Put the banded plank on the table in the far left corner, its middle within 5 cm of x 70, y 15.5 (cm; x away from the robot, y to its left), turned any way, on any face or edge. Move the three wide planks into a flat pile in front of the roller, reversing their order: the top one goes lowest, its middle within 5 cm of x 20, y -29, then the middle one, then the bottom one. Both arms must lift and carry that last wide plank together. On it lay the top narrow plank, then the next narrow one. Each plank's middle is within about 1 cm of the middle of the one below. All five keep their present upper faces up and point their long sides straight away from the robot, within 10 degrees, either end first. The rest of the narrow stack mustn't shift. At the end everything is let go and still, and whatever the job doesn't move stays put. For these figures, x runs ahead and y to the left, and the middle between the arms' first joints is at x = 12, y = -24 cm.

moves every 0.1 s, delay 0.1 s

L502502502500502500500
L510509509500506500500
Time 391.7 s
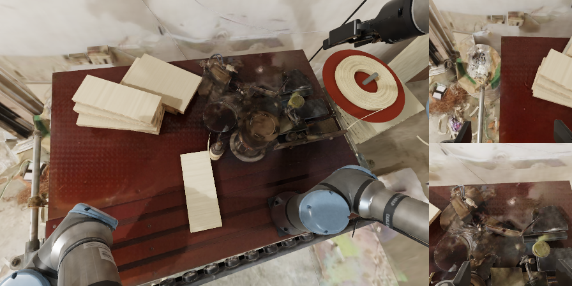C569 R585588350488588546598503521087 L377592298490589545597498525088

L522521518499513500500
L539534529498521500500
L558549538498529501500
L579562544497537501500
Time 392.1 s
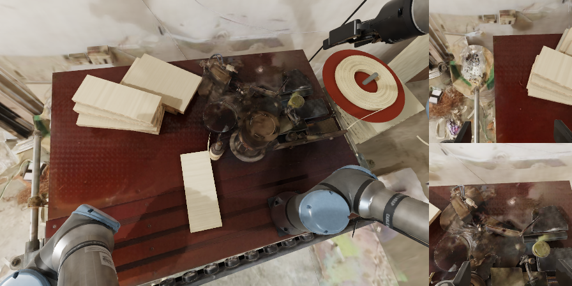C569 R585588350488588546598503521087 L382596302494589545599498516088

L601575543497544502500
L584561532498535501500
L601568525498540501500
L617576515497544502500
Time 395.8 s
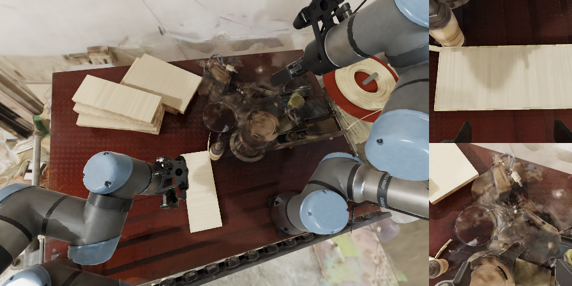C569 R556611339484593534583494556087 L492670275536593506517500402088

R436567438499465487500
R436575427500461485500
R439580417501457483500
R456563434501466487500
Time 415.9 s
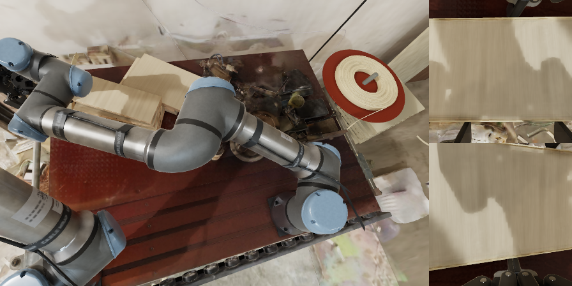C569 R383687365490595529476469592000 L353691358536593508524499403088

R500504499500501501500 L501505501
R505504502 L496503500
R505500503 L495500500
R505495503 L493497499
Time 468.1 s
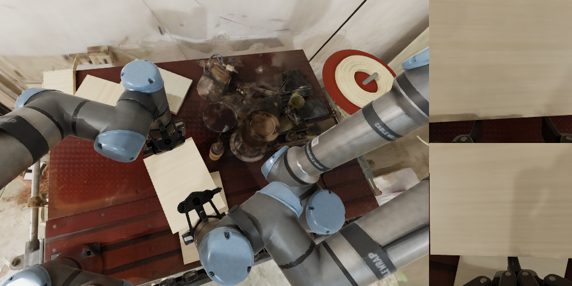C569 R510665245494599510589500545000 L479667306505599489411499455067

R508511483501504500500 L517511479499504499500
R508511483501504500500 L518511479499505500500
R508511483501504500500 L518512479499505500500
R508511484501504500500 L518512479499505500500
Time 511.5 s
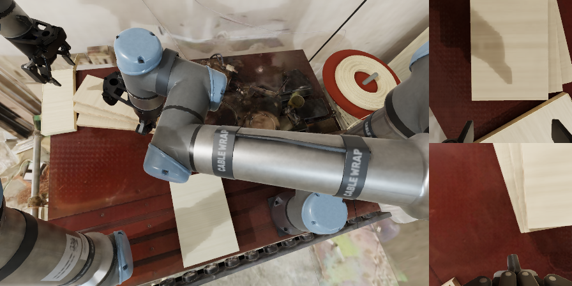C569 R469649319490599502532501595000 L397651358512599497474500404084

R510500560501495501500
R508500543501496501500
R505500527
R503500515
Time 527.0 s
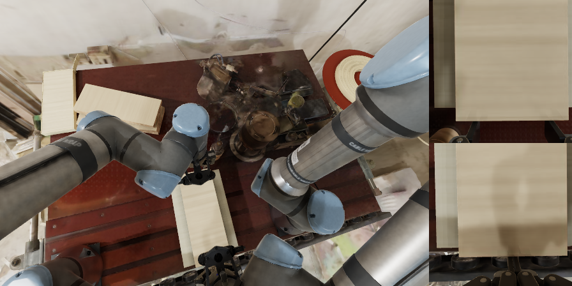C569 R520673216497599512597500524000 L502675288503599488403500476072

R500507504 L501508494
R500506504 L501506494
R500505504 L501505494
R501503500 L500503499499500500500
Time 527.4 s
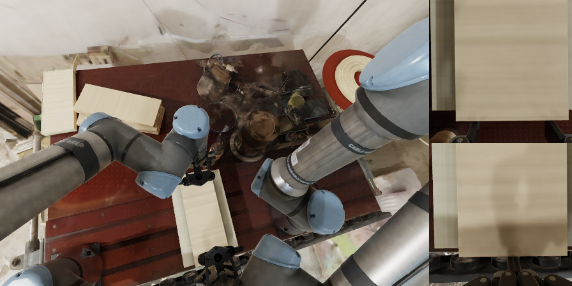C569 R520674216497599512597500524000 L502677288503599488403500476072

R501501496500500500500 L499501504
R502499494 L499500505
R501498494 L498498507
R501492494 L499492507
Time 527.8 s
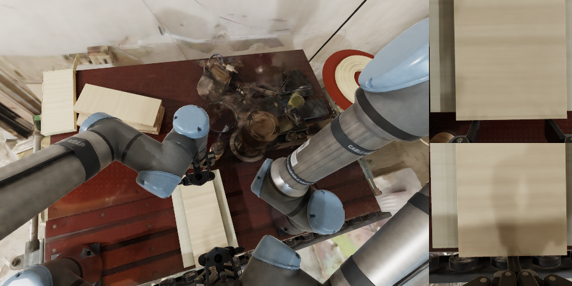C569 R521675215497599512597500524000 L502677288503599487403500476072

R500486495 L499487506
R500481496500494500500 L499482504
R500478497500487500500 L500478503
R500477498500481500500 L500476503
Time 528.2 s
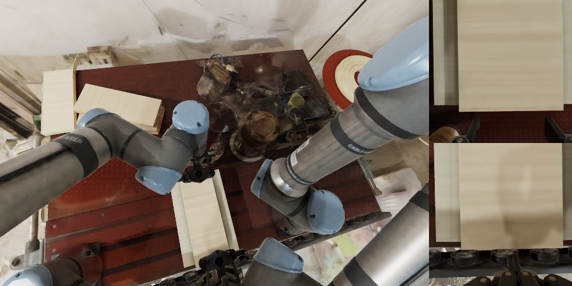C569 R521672214497599512597500525000 L502674289503599487403500476072

R500476498500478501500 L500476502
R499476498500476501500 L500475502
R499475498500475501500 L499475502
R499475498500474500500 L499475502
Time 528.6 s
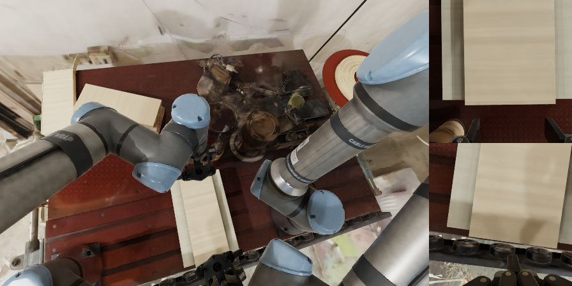C569 R521667214495599511591500541000 L502669290503599487403500476072

R499475498500474500500 L499475503
R500481499500480500500 L500481502
R500487499500487500500 L500487502
R500492499500492500500 L500492501
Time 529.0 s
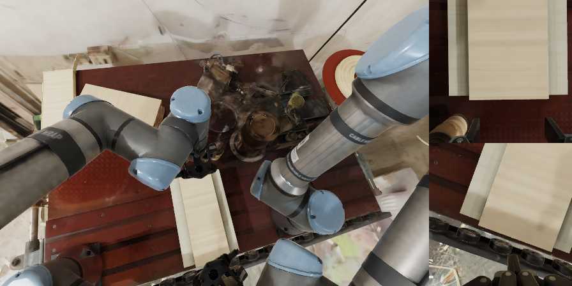C569 R521661213493599510581500559000 L502663290503599487403500476072

R499496500500496500500 L500496501
R499498500 L500498501
hold
hold
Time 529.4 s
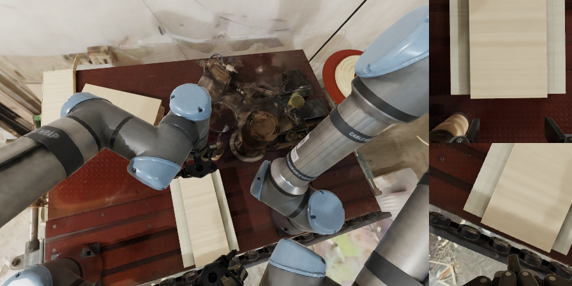C569 R521660213493599510578500563000 L502662290503599487403500476072

hold
hold
L497500505501498500500
L488499519501493500500
L473497541501486500500
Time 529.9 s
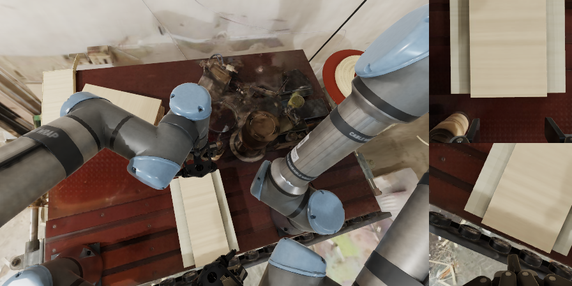C569 R521660213492599510578500563000 L501662291503599487403500476072

L453495565500478500500
L430494587500469500500
L405492603500462500500
L420494583500469500500
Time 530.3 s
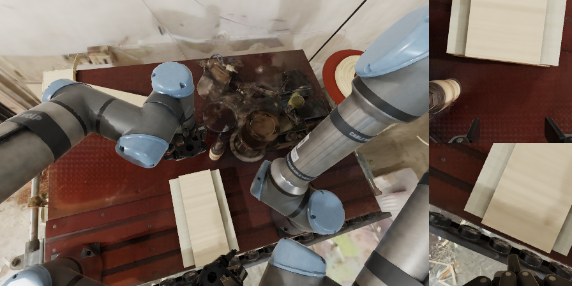C569 R521660213492599510578500563000 L491661305505599489408500460072

L400493587500464500500
L381493587500461500500
L401495568500468500500
L380494569500464500500
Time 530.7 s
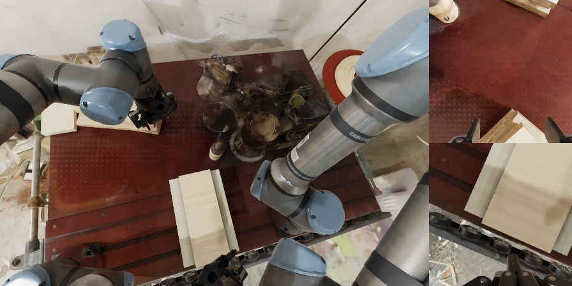C569 R521660213492599510578500563000 L468659327508599491424500435072

L410496548499473500500
L389495548499469500500
L372495545499466500500
L394496534500472500500
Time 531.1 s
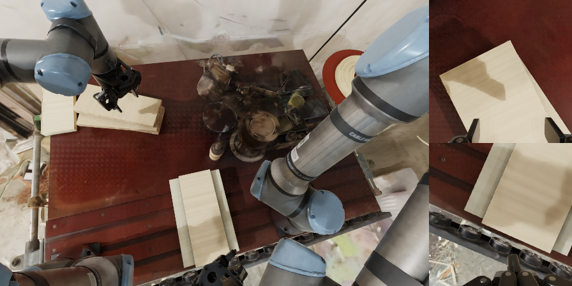C569 R521660213492599510578500563000 L442657341510599493444500417072

L384496530500470500500
L387497522500471499500
L393497516500473499500
L412498510500478499500
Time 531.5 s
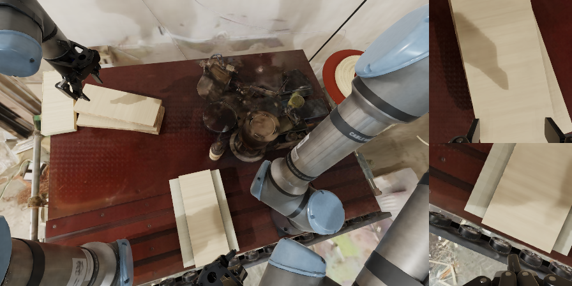C569 R521660213492599510578500563000 L414656349511599496467500406072

L440499505500485500500
L464500502500491500500
L482501501500496500500
L492501501
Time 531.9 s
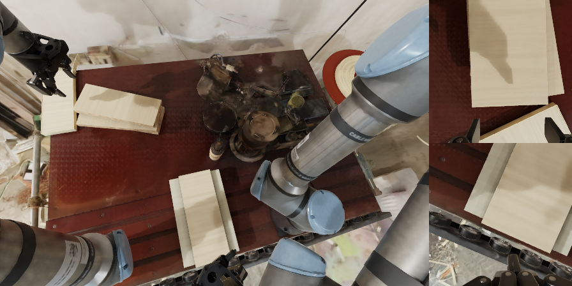C569 R521660213492599510578500563000 L397655350512599498481500402072

L496501501
hold
hold
hold
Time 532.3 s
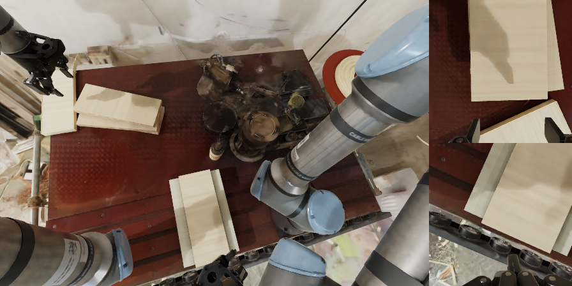C569 R521660213492599510578500563000 L396655351512599498482500402072

R499500500
R497499501
R492498504500498500500
R487496507499497499500
R480494510499496499500
R474493513499494498500
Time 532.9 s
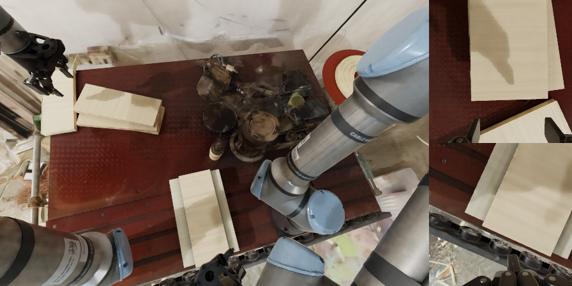C569 R519659214493599510577499564000 L395656351512599498482500402072

R468491517499493498500
R463491522499492498500
R458490528498491498500
R453490534498490498500
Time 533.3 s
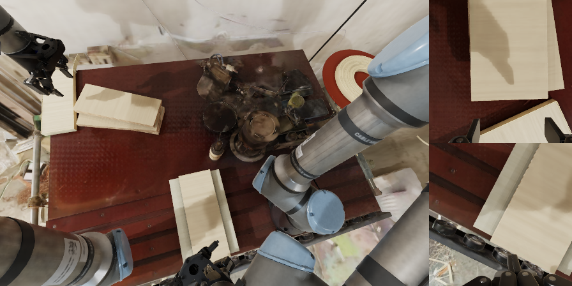C569 R512658218494599509573498568000 L395656351512599498482500402072

R449489540498488498500
R446489547498487498500
R444490554498487499500
R443490562498486499500
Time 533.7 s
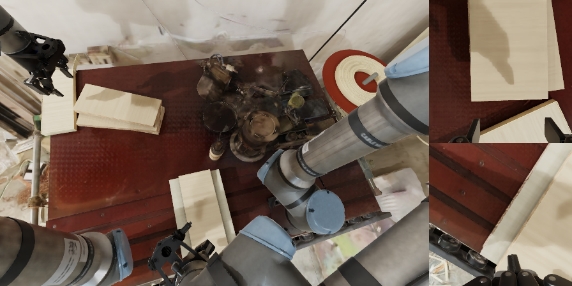C569 R501655227495600507566498575000 L396656351512599498482500402072

R443491570498486500500
R444492577498485500500
R446493585498485500500
R449494592498485501500
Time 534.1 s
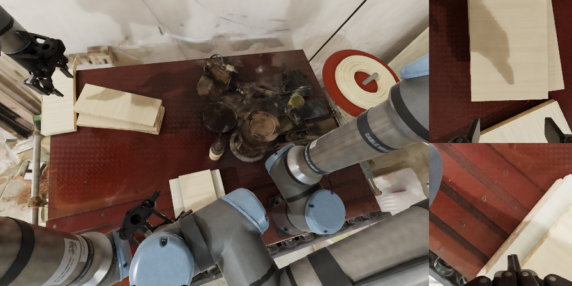C569 R487653243495600505557499582000 L396656351512599498482500402072

R454495598498485501500
R459496604499485502500
R465497608499485502500
R471498611500485503500
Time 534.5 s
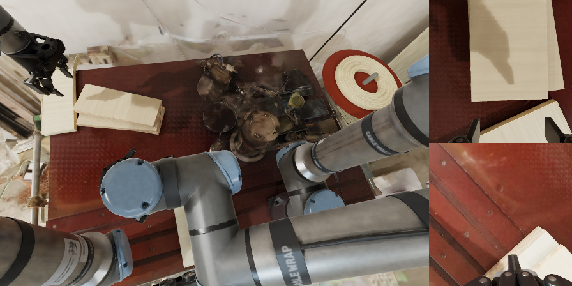C569 R475652265495600502546500589000 L396656351512599498482500402072

R478499612500486503500
R485500611500486503500
R491501609501487503500
R497502606501488503500
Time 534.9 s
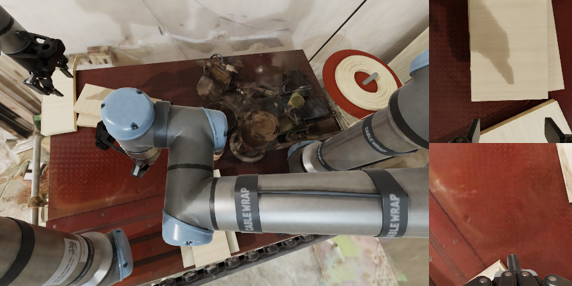C569 R469652292492600501535501594000 L396656351512599498482500402072

R502502600501489503500
R506502593502490502500
R509503585502491502500
R510503575502492502500
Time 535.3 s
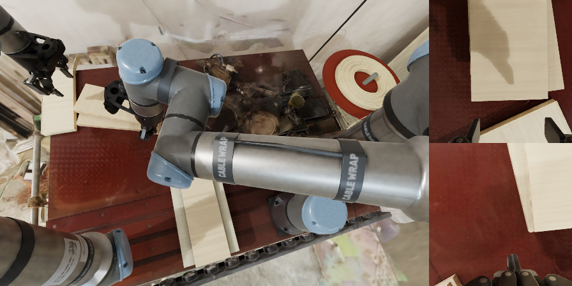C569 R469653316490600501526501597000 L396656351512599498482500402072

R510502563501493502500
R509502550501494502500
R507501536501496501500
R505501523
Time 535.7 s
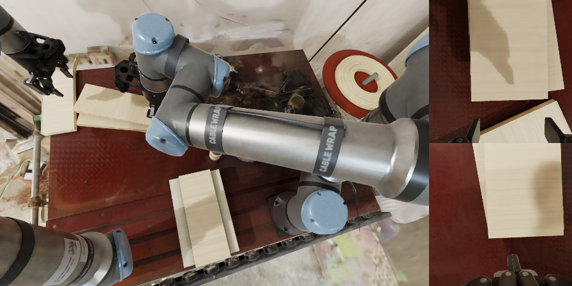C569 R471653332489599502520500598000 L396656351512599498482500402072

R502500514
R501500508
R500499504
R500499503
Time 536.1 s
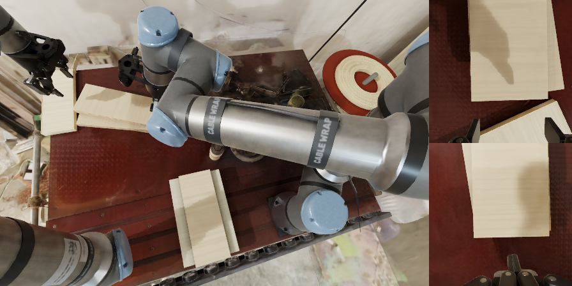C569 R472654336488599502518500598000 L396656351512599498482500402072

hold
hold
hold
hold
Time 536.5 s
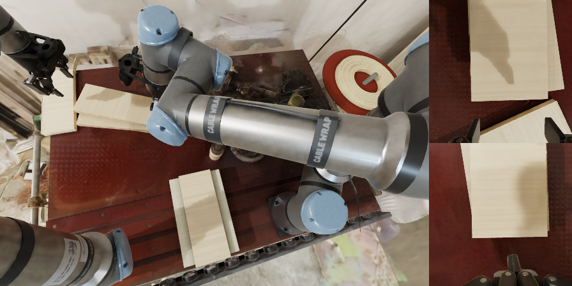C569 R472653336488599502518500598000 L396656351512599498482500402072

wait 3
R500506499 L500506499
R500512499 L500512499
R500518499 L501518500
R500523499 L500522500
R500525500 L501524500
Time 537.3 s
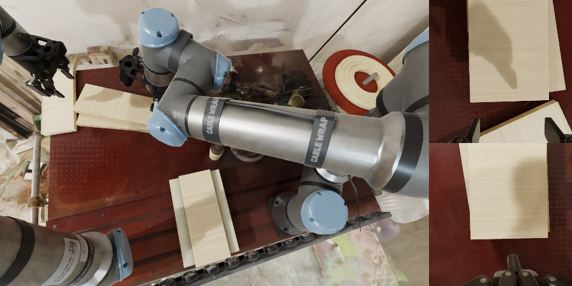C569 R472655337488599502518500598000 L396658351512599498482500402072

R500525500 L501525500
R500526500 L501525500
R500523500 L501523500
R500522499 L501522500
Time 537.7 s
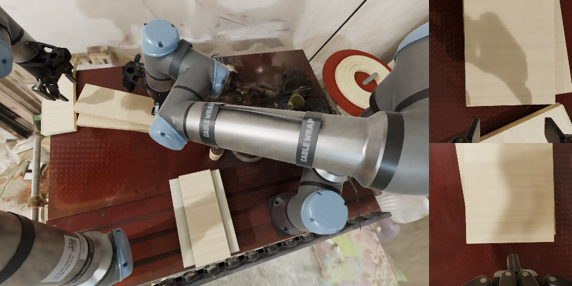C569 R472661337488599502518500598000 L396663351512599498482500402072

R500521499 L501521500
R500517499 L501518500
R500516499 L501516499
R499515500 L501515499
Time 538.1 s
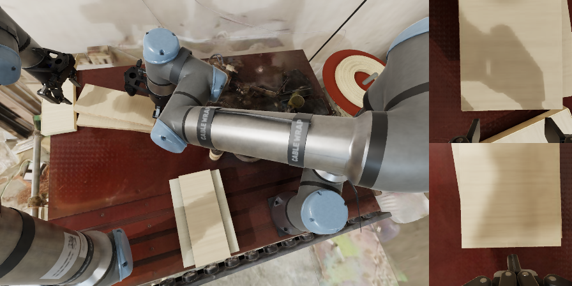C569 R472666337488599502518500598000 L396668351512599498482500402072

R497511500 L504511499
R495508500 L506508499
R493503500 L508506499
R492500500500500501500 L510504498499500499500
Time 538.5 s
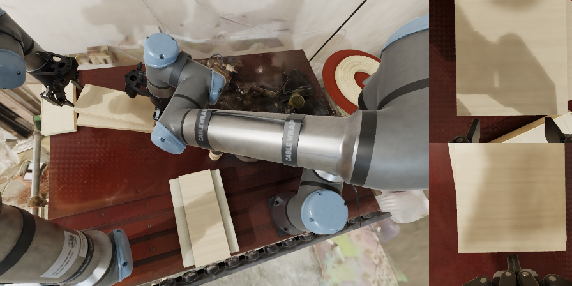C569 R471669337488599502518500598000 L396671350512599498482500402072

R492497500 L509503498
R494496500 L507501499
R495494500 L506499499
R496488499 L506493499
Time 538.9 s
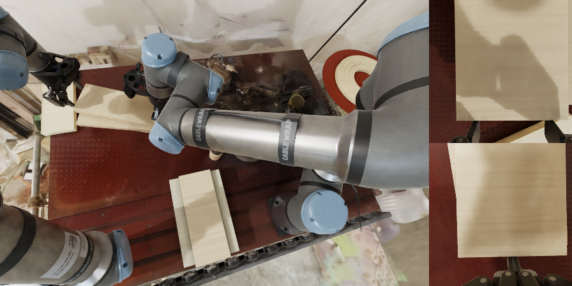C569 R470669337488599502518500598000 L397671350512599498482500402072

R496483499 L506487499
R496477500 L506481499
R495478500 L505482499
R495482500 L505486499
